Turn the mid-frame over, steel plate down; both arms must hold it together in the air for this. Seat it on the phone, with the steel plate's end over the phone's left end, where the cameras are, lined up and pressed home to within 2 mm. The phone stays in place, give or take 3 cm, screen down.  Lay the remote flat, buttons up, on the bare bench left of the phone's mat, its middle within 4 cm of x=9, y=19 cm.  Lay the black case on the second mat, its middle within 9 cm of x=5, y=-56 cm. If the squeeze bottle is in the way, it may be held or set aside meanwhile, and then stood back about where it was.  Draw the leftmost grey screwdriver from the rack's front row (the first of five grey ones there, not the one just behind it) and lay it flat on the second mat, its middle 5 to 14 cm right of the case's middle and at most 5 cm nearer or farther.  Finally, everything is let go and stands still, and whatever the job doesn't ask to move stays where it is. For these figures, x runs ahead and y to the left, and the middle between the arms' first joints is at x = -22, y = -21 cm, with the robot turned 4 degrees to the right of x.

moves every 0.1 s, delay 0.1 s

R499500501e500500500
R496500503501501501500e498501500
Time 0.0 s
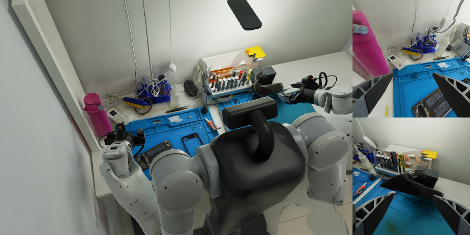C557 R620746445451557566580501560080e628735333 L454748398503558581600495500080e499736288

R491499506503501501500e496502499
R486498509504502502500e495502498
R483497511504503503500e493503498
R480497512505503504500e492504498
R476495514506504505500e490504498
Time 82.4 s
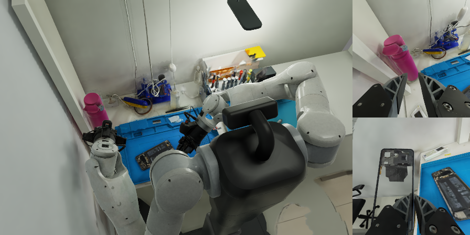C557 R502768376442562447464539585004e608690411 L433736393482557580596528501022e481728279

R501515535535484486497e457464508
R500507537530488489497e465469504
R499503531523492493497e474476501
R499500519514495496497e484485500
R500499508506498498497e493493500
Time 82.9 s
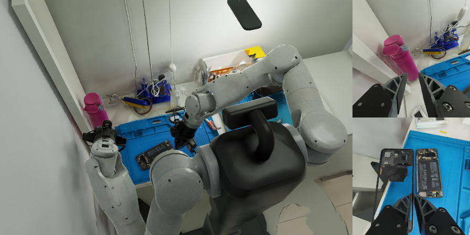C557 R503775391466591478450503587004e591675415 L433736393482557580596528501022e481728279

R500500502
hold
hold
hold
R497503502e496501500
R489507507e487505498
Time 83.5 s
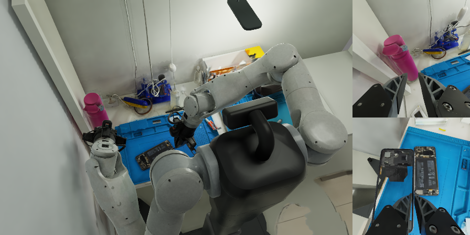C557 R503775393468593480449500586004e588674415 L433736393482557580596528501022e481728279

R478514512e477511496
R469519514e468516493
R463520513e463519490
R462519511e462520487
R464515507e466519486
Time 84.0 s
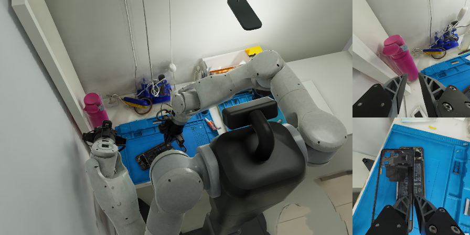C557 R490782401468593481450501587004e577680412 L433736393482557580596528501022e481728279

R470511503500498501497e472515487
R480506499e482510491
R491503498e492505495
R497501498
hold
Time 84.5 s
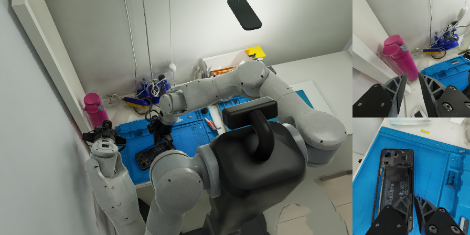C557 R480786403468593480448500586004e567685408 L433736393482557580596528501022e481728279

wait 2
R500502500
R500504500
R500505500
R500506500
R501504500
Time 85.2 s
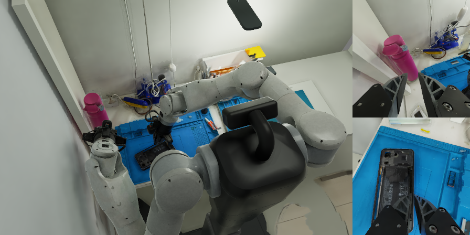C557 R480787403467592480448500586004e567686408 L433736393482557580596528501022e481728279

R501504499
R501504499
R500505500501500501497
R500505501
R501506500502500500497
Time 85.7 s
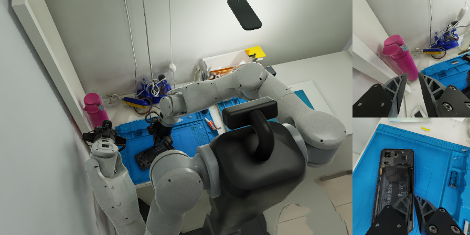C557 R479788403467592481448499586004e567687407 L433736393482557580596528501022e481728279

R502507500
R502506500
R502503500
R502502500
R502502500
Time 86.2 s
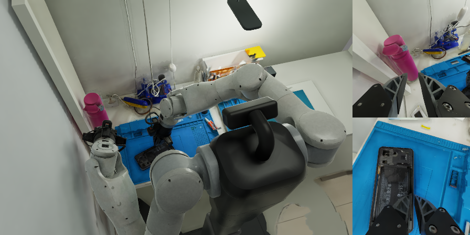C557 R479790403466592482449498586003e567688407 L433736393482557580596528501022e481728279

R502502500
R502502500
R502502500
R502502500
R502502500
R502502500
R502502500
R502502500
R502502500
R502497500
R502492500
R501492501
R499495502
R499497501
R499498500
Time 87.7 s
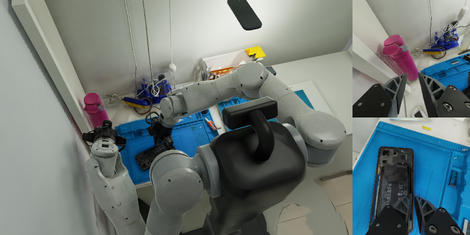C557 R480788402467593482448498585003e567686408 L433736393482557580596528501022e481728279

R499498500
R499498501
R499498501
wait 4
R500496500499500500497
R501492500497500499497
R500494501
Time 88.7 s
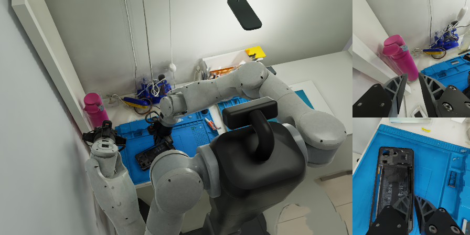C557 R480787402467593482448499586003e567686408 L433736393482557580596528501022e481728279

R499498502
hold
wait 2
R499502499503500501497
R500503498505499502497
R502504497506499503497
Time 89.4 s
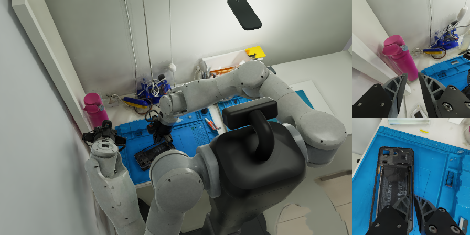C557 R479786403466593482449498586003e568685408 L433736393482557580596528501022e481728279

R502505500505499502497
R503506500503499501497
R502506500503500501497
R502506499
R502505500502500501497
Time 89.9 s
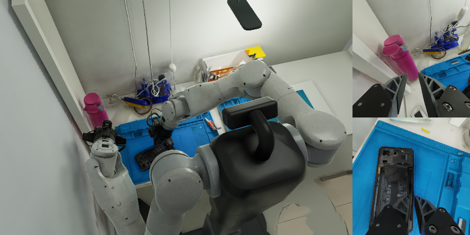C557 R480788402463592488448490585003e569686409 L433736393482557580596528501022e481728279

R501505501
R502505500
R502506500
R502507500501500500497
R502506500
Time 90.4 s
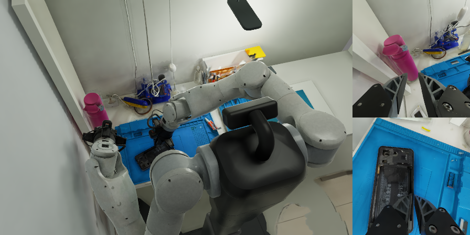C557 R480789402462592490448488585003e570687408 L433736393482557580596528501022e481728279

R501503500
R501503500
R501503500
R501503500
R502503500
R502503500
R502502499
R502502499
R502503500
R502503500
R502503500
R502502499
R502500500
R502497500
R502495500
R501493500
R499494501
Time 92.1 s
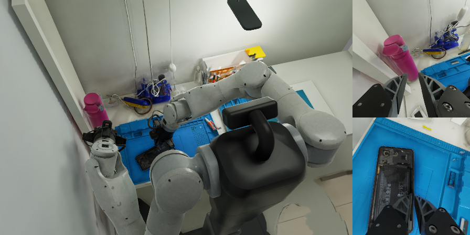C557 R480789402463592491448488585003e570687409 L433736393482557580596528501022e481728279

R499496501
R499498501
R499498501
R499498501
R499498501
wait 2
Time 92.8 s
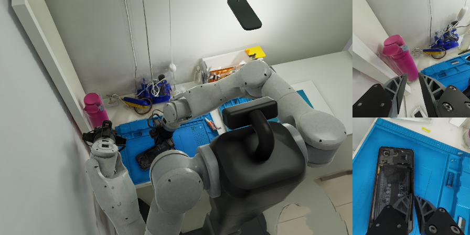C557 R480788402463592491448488585003e570686409 L433736393482557580596528501022e481728279

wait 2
R500502500
R500504500
R500506499
R500508498
R500505497499499499514
R500503498499499499507
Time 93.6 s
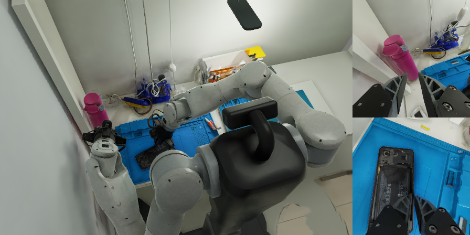C557 R480789403463592490449488585005e570687409 L433736393482557580596528501022e481728279

R500502498
R501502499
R501502498
R501502498
R501502498
R501496499
R501489499
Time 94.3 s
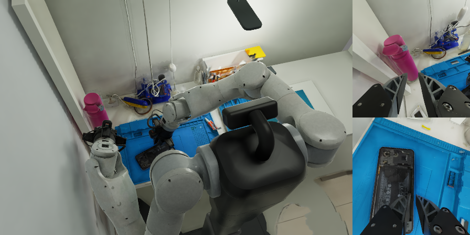C557 R480789402463592490448489585010e569687408 L433736393482557580596528501022e481728279

R501489501
R501488502499501500540
R503487501499501500540
R503485502500500500527
R504485502500500500508
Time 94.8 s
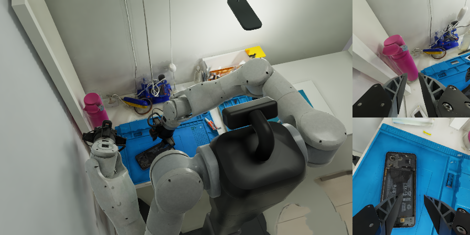C557 R481785401464592488447490584045e571684410 L433736393482557580596528501022e481728279

R505485500
R506485500
R504488501
R501493503
R500497503
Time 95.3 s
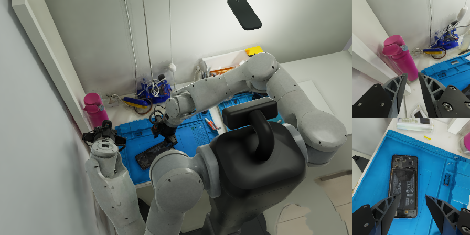C557 R483779400464592488447490584049e574680411 L433736393482557580596528501022e481728279

R499498502
R499498502
R499498502
R499498502
hold
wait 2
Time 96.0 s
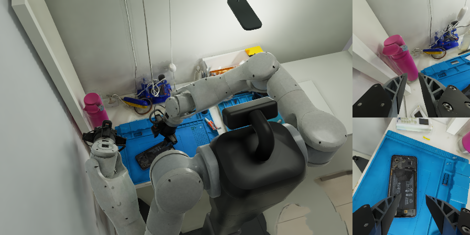C557 R483779401464592488447490584049e574680411 L433736393482557580596528501022e481728279

hold
hold
hold
hold
hold
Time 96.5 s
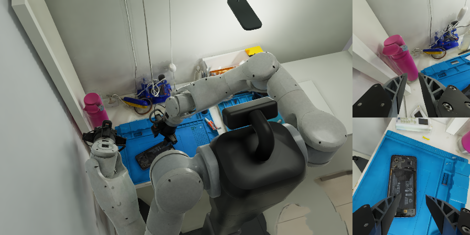C557 R483778401464592488447490585049e574680411 L433736393482557580596528501022e481728279

hold
hold
hold
hold
hold
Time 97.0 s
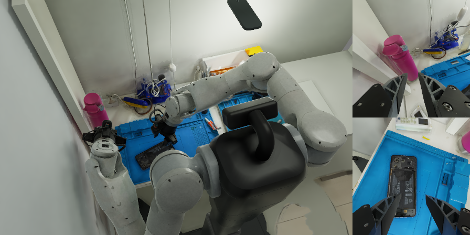C557 R483778401464592488447490585049e574680411 L433736393482557580596528501022e481728279

done
